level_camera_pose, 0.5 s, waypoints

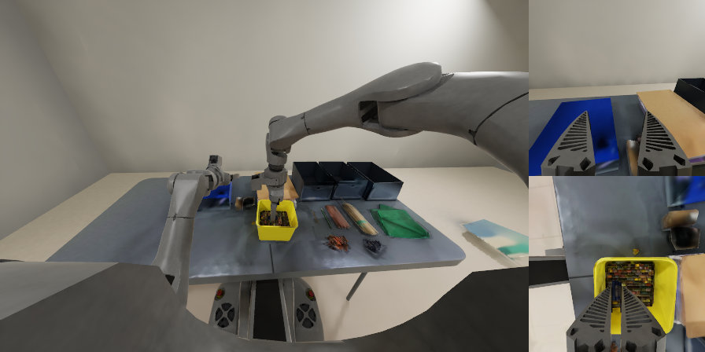R 48 495 503, 0 100 0, 2 0 100, 18. L -193 409 707, 3 44 90, 100 -1 -2, 119. Base. Camera 619, 1 50 87, 100 -2 0
R512624376500600500502500600018 L452602427503544590600499498119 B500500500

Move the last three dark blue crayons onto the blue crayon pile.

R538617373500600500528500596012
